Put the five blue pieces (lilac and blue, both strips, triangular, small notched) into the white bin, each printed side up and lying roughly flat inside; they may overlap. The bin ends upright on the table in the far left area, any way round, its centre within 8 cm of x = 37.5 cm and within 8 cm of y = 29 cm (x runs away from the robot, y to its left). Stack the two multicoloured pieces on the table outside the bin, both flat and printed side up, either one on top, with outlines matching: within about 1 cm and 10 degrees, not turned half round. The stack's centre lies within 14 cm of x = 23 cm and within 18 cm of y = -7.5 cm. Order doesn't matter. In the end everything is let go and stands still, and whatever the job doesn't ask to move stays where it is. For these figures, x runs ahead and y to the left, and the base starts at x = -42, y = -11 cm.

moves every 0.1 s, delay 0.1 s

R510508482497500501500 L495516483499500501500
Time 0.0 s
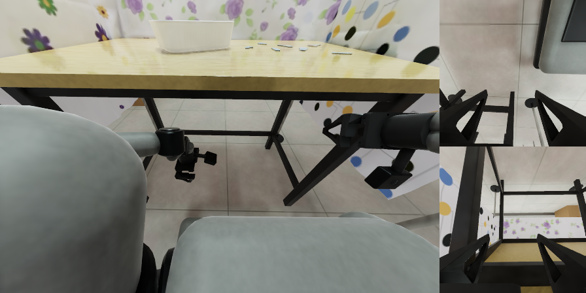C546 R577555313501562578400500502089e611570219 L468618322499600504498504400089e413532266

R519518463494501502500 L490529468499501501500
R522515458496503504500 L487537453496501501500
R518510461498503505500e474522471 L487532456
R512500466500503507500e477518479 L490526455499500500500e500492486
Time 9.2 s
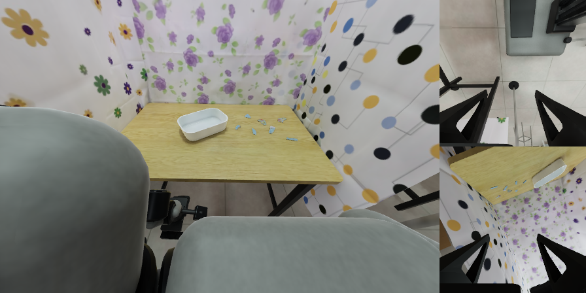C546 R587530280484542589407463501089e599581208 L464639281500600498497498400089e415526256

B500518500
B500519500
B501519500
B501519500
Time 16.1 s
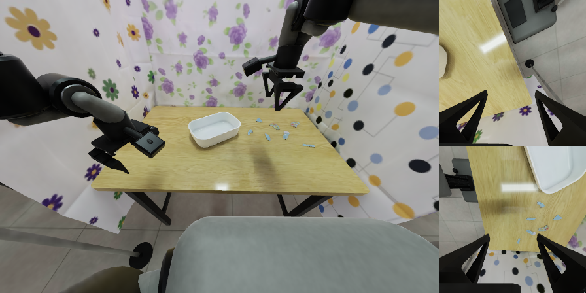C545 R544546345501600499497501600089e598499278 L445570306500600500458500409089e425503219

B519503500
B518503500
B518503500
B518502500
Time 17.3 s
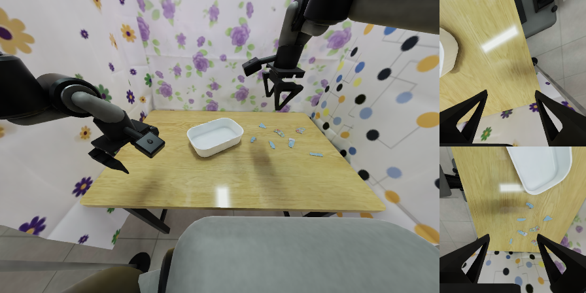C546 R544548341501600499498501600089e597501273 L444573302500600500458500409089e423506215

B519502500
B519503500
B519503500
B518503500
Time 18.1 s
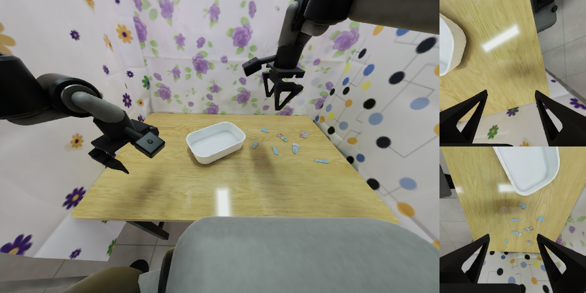C546 R543547345501600499497501600089e597500277 L445572305500600500458500409089e424505219

B519503500
B519503500
B518502500
B518502500
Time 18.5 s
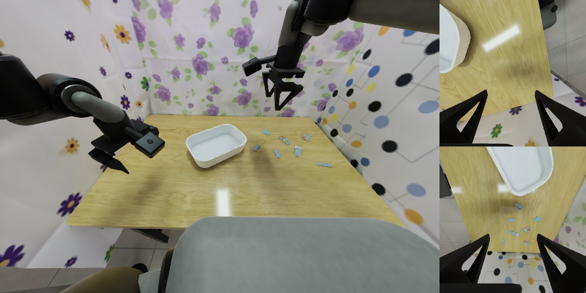C546 R544549347501600499497501600089e598502279 L445573307500600500459500409089e425506220

B518502500
B519503500
B519503500
B519503500
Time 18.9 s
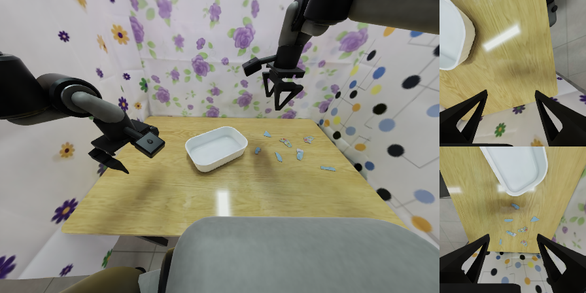C545 R546549342501600499497501600089e600502275 L447574302500600500459500409089e427507215

B519503500
B519502500
B514502500
B509501500
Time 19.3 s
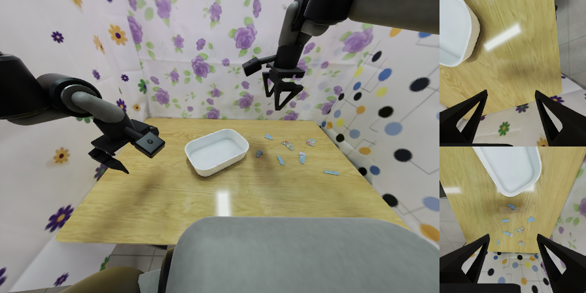C546 R544547346501600499497501600089e598500279 L446572306500600500459500409089e425505219

hold
hold
hold
hold
R507513496501492501462
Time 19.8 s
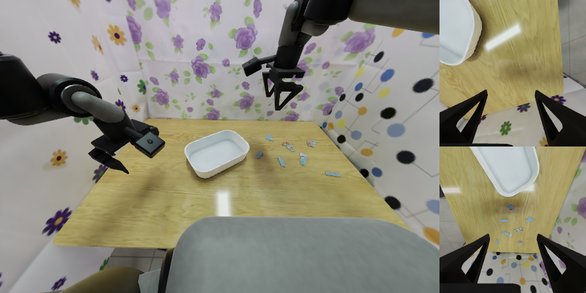C546 R544544340501600499497501600089e599497272 L446568300500600500459500409089e426502213

R515528491501484501462
R522541487499477500476
R524544487498473500500e523509476
R522540488499471500500e518507477
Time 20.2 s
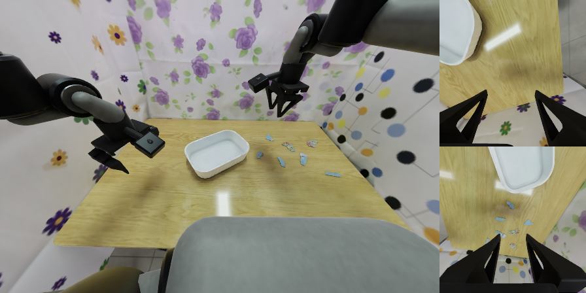C546 R550554338500600502471499596048e606501267 L446568300500600500459500409089e426502213

R519533489500473500500
R516529491500474500500
R515530490499474500500
R515529491499476500500
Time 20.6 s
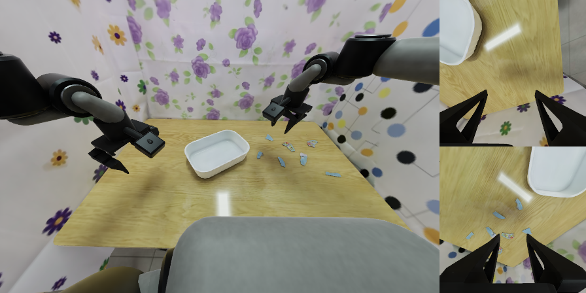C546 R556567334500600502435499576049e611505261 L446568300500600500459500409089e426502213

R515528491499477500500
R515526492499479500500
R513525491499480500500
R512524492499481500500
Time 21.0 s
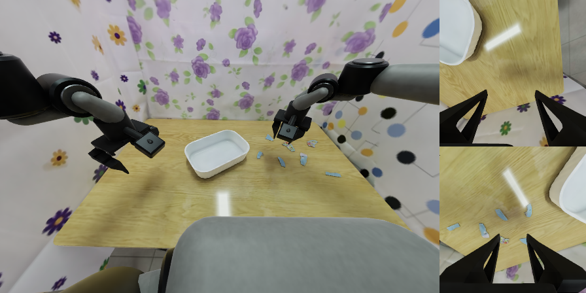C546 R561578331500600502414500550049e614509260 L446568300500600500459500409089e426502213

R512524492499481500500
R511523493499483500500
R510522493499484500500
R508521494500485500500
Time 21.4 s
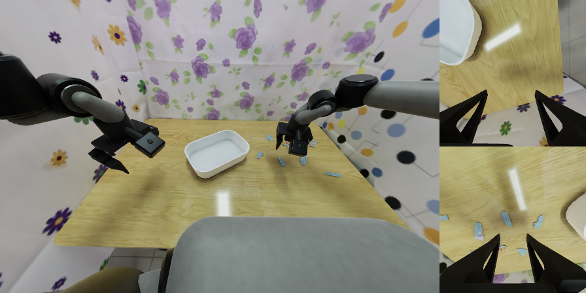C546 R566588328501600501404501526049e615513261 L446568300500600500459500409089e426502213

R506521495499486501500
R504520495499488501500e504515506
R503518497499490500500e504515505
R502518494499492500500
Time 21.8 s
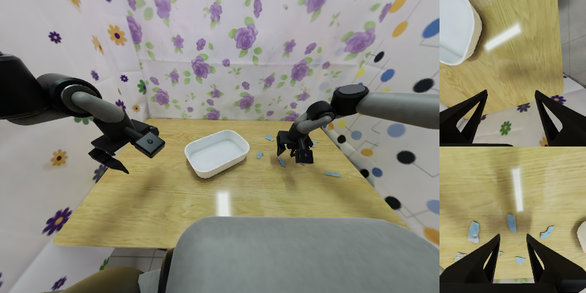C546 R569595328501600502400501509049e616517263 L446568300500600500459500409089e426502213

R500516495499493501500
R499514496499494501500
R498512498499495501500
R498510497
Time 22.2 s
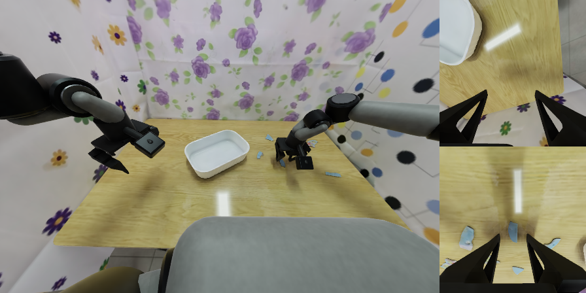C546 R569602327501600501400501501049e617521264 L446568300500600500459500409089e426502213

R499508498
R499505499
R499503499
R499502499
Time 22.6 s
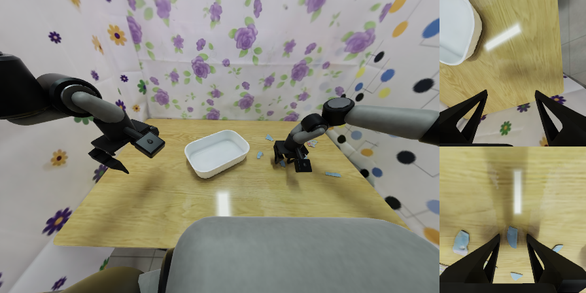C546 R569604327501600501400501499049e617523265 L446568300500600500459500409089e426502213

R499502499
R499502498
R499502498
R500502498
R499502498
R500502499
hold
R500502498
R500502498
R500501498
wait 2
R500502499500500500460
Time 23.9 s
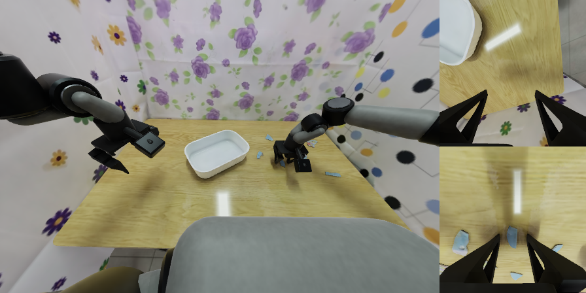C546 R569604327500600501400500499050e617523265 L446568300500600500459500409089e426502213

R500502499500500500460
R499502498499500500464
R499500497499500500484
R500500496499500500484
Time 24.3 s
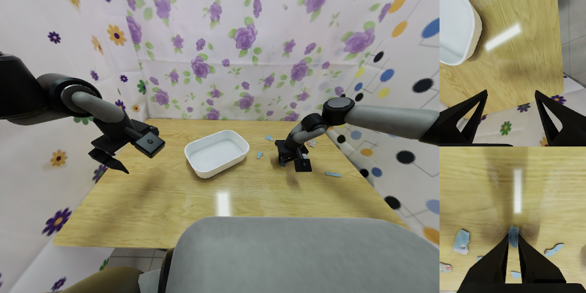C546 R569604327501600502400501499017e617523265 L446568300500600500459500409089e426502213

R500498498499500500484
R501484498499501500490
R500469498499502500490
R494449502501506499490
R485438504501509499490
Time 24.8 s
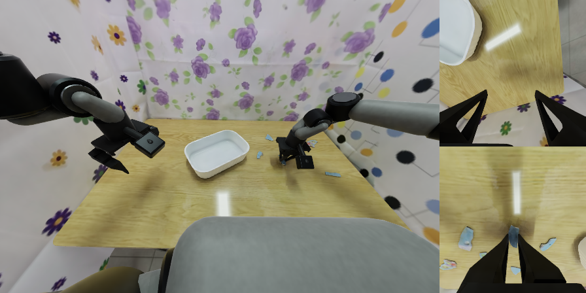C546 R568597326500600499400500502017e616520265 L446568300500600500459500409089e426502213

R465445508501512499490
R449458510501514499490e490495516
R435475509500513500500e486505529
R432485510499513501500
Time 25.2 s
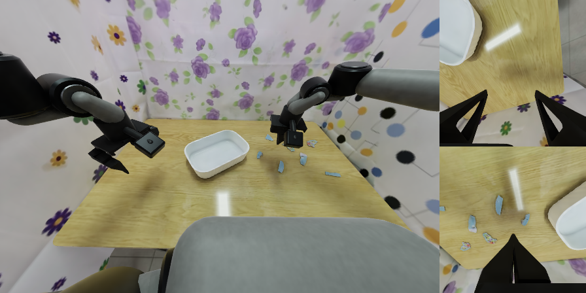C546 R554578331501600501403500522000e613514266 L446568300500600500459500409089e426502213

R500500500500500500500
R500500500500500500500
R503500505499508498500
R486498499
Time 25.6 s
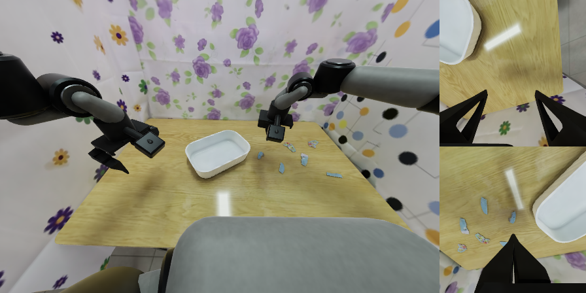C546 R546577333500600501405500532000e611515271 L446568300500600500459500409089e426502213

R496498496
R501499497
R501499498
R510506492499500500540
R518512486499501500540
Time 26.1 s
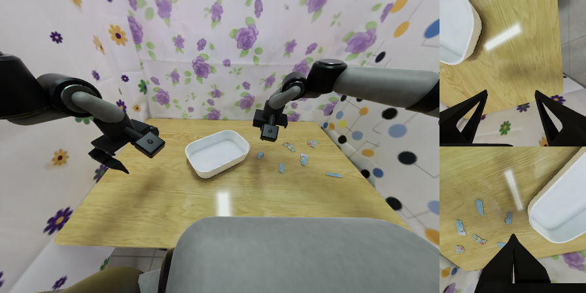C546 R544577333500600501405500531004e610516272 L446568300500600500459500409089e426502213

R525517483500502500540
R527520483500502500521
R526519483500502500508
R524518484500503500500
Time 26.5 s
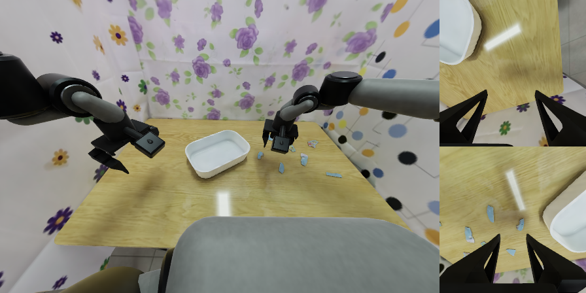C546 R553584327501600500406500534049e614514264 L446568300500600500459500409089e426502213

R521517485500503500500
R520516486
R517516488500502500500
R515517490
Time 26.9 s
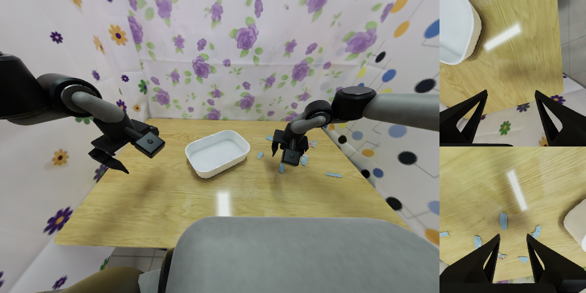C546 R562591321501600501407501538050e617513257 L446568300500600500459500409089e426502213

R510518491499501501500
R508517493499501501500
R505516495
R504515497500501500500
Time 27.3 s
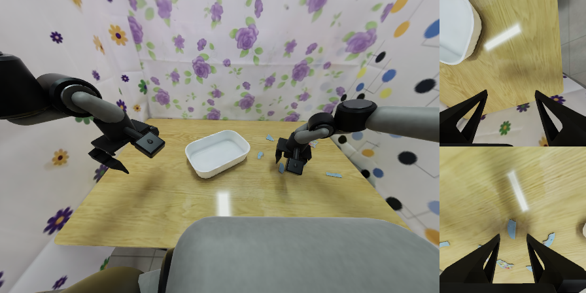C546 R566598318501600500408501539050e618514255 L446568300500600500459500409089e426502213

R502513498
R501512498
R499509500
R499508500
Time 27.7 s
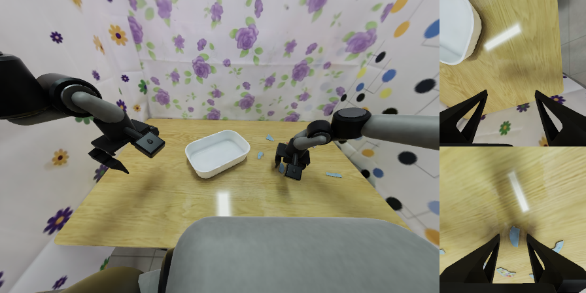C546 R567603317501600500408501539050e618516255 L446568300500600500459500409089e426502213

R498505500
R500504500
R500503501
R500503500
R500503500
R500503500
R500503500
R500503500
R500503500
R500503500
R500503500
R500503500
R500503500
R500503500
R500503500
R500503500500501500460
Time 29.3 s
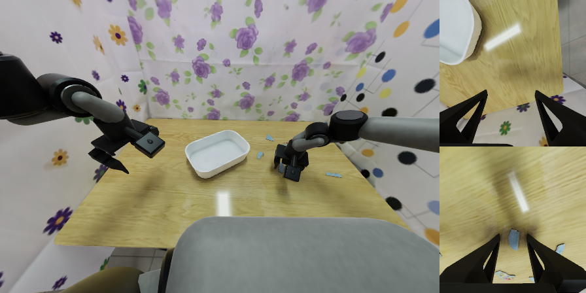C546 R566604317501600500408501539050e618516256 L446568300500600500459500409089e426502213

R500503500500501500460
R500501499500501500464
R500500499500500500484
R500500499500500500484
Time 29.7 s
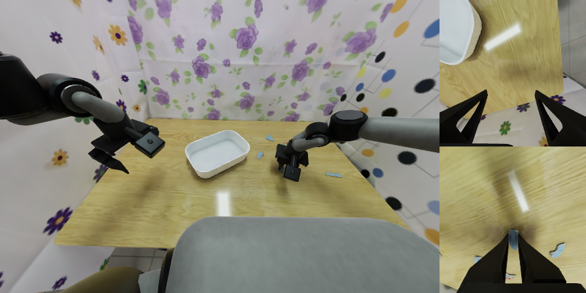C546 R566604318501600500408501540017e618516255 L446568300500600500459500409089e426502213

R500500499500500500484
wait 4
R500486499
R501471499
R494449504500501500490
R485435509501501500490
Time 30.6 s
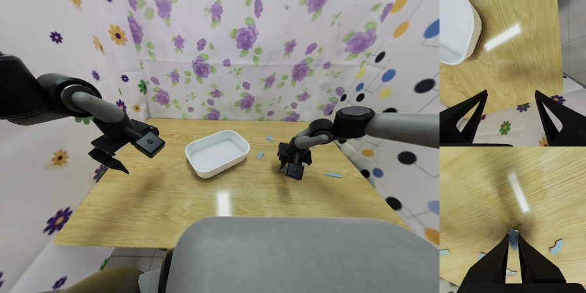C546 R567599317501600498409501542017e618514254 L446568300500600500459500409089e426502213

R466442516502501500490
R450456519502501500490
R436473520501501501490
R433482522501501501490
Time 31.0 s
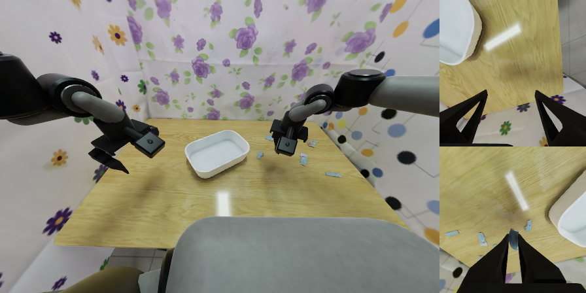C546 R552579323501600500411501545017e614511260 L446568300500600500459500409089e426502213

R431490523500501501490
R431494523
R434506521500500500490
R439516520501501500490
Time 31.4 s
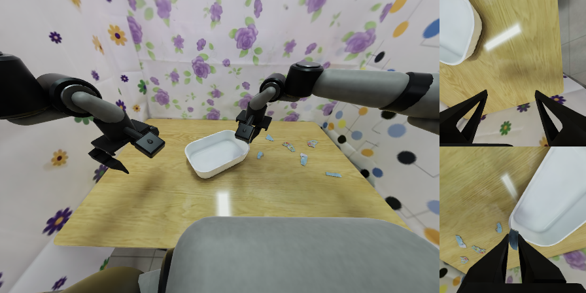C546 R526577332500600499412500548017e603518281 L446568300500600500459500409089e426502213

R462532510
R482545501
R496542500e493510505
R499533502e494504503
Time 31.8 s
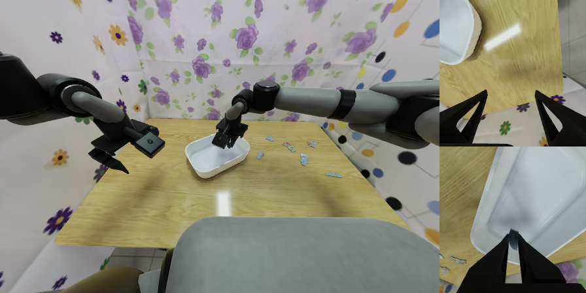C546 R514591336501600500412501548017e593526292 L446568300500600500459500409089e426502213

R498518502
R496508503
R497503502
hold
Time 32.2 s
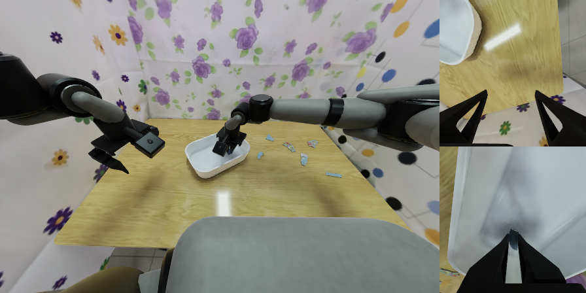C546 R514599336501600500412501548017e591528293 L446568300500600500459500409089e426502213

hold
hold
R499499501
hold
hold
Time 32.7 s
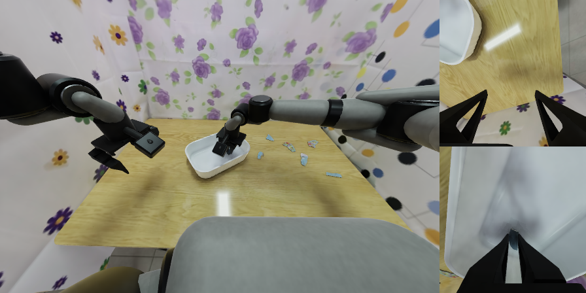C546 R513600336500600500412500548017e591528293 L446568300500600500459500409089e426502213

hold
R500483500500500500540
R500467501500500500540
R507446505500497500540
R512433507501494500524
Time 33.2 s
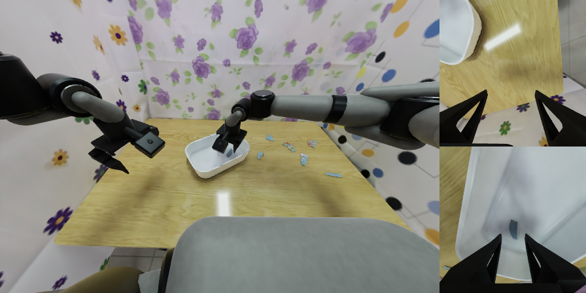C546 R514593337500600499413500549050e592526292 L446568300500600500459500409089e426502213

R535452519501488499510
R553476528501482499500e515486486
R567497535499482499500e512496491
R567501535499479499500
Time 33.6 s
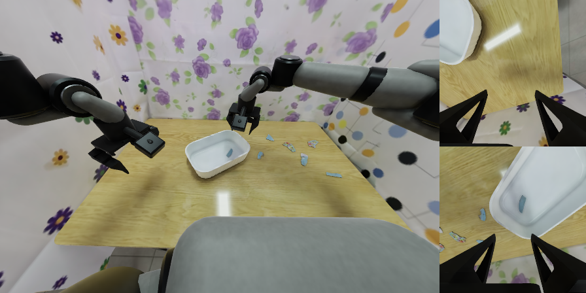C546 R528577345500600501404500529066e596519288 L446568300500600500459500409089e426502213

R559508533500476500500
R556520530500476499500
R546528524499479500500
R538530521499482500500e473517522
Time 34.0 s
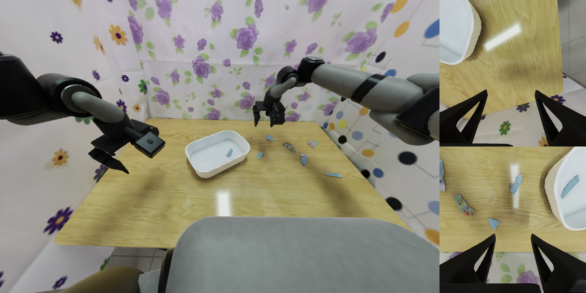C546 R553581360500600501400500497066e595525291 L446568300500600500459500409089e426501213

R524528515499485500500e474513519
R512526510499489501500
R501514505500492501500
R501503502500495501500 L500497500
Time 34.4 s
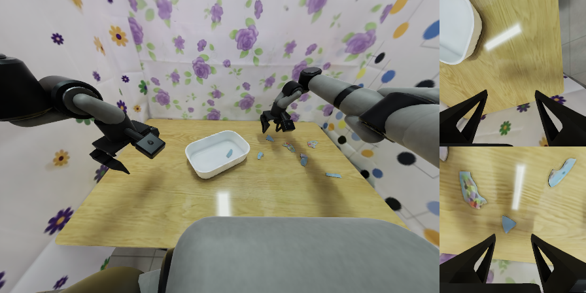C546 R564595365501600500402501482066e587530297 L445569300500600500459500409089e425501213

R500496501 L500497502
R500496500
R501497500500498500500
R501498500
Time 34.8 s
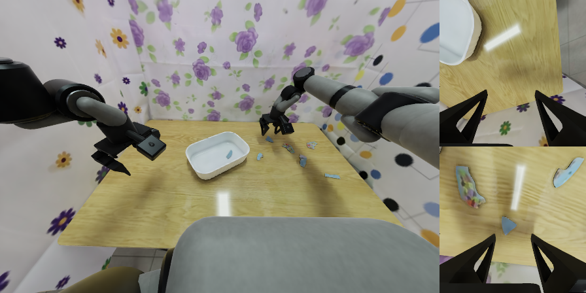C546 R565599368500600500402500479066e587531300 L446572301500600500459500409089e427503215

R500499500
R500501500500497500500
R500505500500496500500
R500508500500496500500
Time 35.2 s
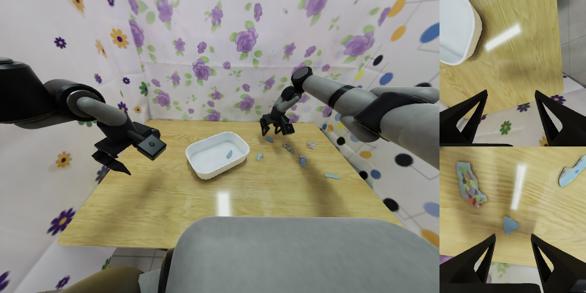C546 R566600369501600501403501477066e586532300 L447572301500600500459500409089e426503215

R499511499499497500500
R499511498499497500500
R498510498
R498510498
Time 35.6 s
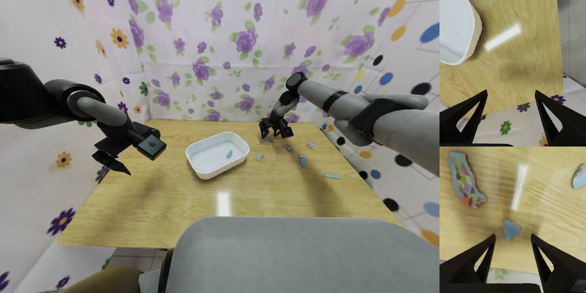C546 R566605369501600501404501474066e586535301 L446572301500600500459500409089e426503215

R499508499
R498505499e497493500
R498501499e496490500
R497499499
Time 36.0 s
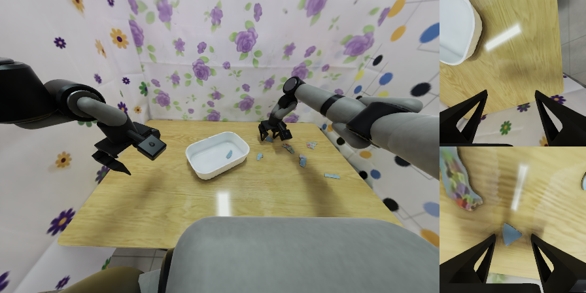C546 R566608369501600501404501472066e586536301 L447572301500600500459500409089e426503215

hold
hold
R498499499
R498499499
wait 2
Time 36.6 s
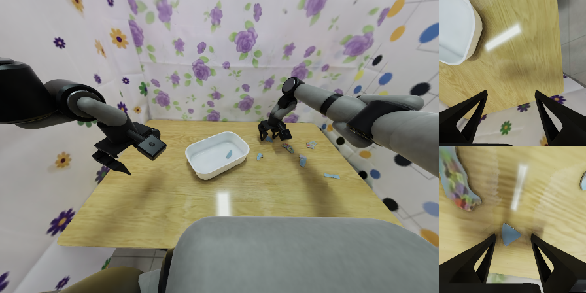C546 R566608369501600501404501472066e586536301 L446572301500600500459500409089e426503215

hold
hold
R500499500500499500460
R500499500500499500460
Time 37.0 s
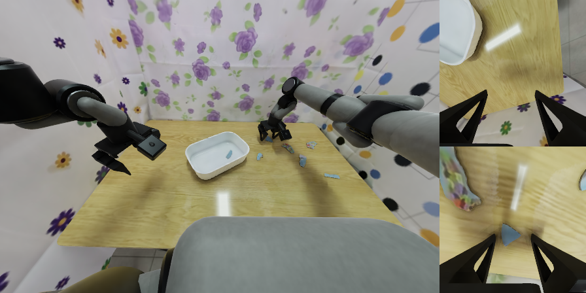C546 R565608369500600501404501472060e586536301 L446572301500600500459500409089e426503215

R501500499500500500460
R502498499499500500467
R503497499499500500468e498494500
R502498499500500499468e499494500
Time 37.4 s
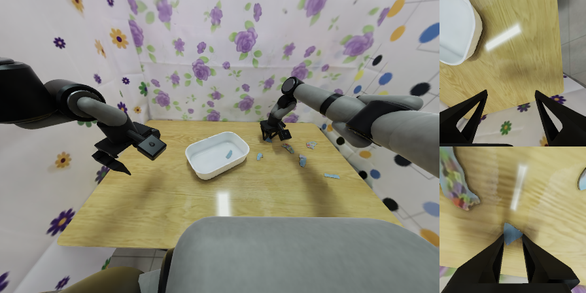C546 R565608369500600500404500472033e586535301 L446572301500600500459500409089e426503215

R502483501
R502469501
R499456501501502499490
R494450499502503499490
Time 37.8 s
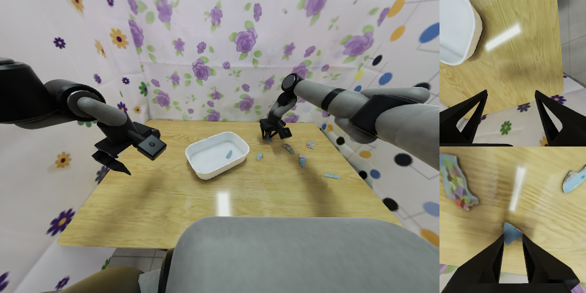C546 R563603367499600499404499472033e584530300 L446572301500600500459500409089e426503215

R486457497502502499490
R481462497503502499490
R477469494502503499490e482463490
R471471493503503500490e481466489
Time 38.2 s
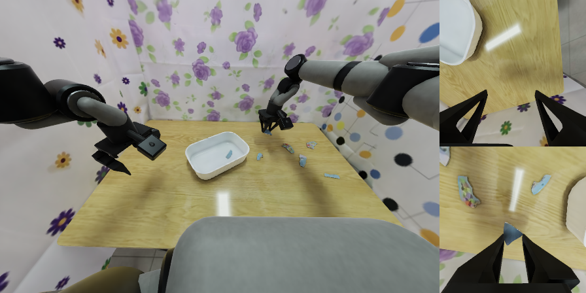C546 R557591363500600497403499475033e580516298 L446572301500600500459500409089e426503215

R465472492503503500490
R463473490503503499490
R452480485502503499490
R445483481502503499490
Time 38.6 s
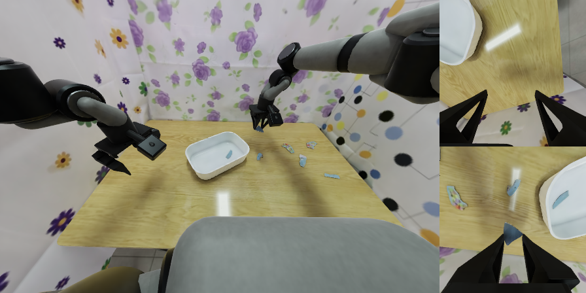C546 R543583358499600499402499482033e572505294 L446572301500600500459500409089e426503215

R439488477502503499490e487481491
R436491475502503500490e490486493
R441505475501503500490
R447515479501503499490
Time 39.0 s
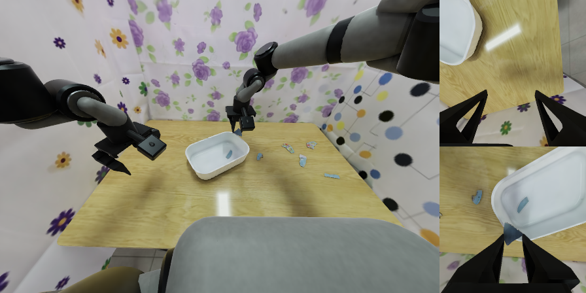C546 R518581349499600500401499488033e566500291 L446572301500600500459500409089e426503215

R468532486
R485542493e502522515
R499542499e509525515
R501535499
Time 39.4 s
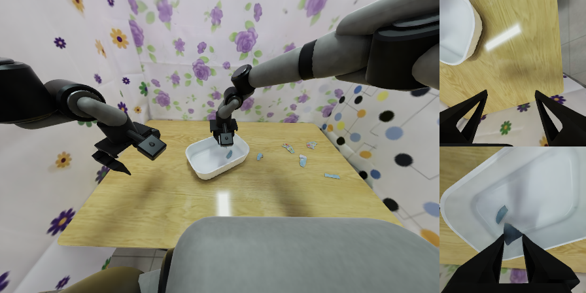C546 R507595344501600500401501490033e562504294 L446572301500600500459500409089e426503215

R499520501
R497512500
R499505501
hold
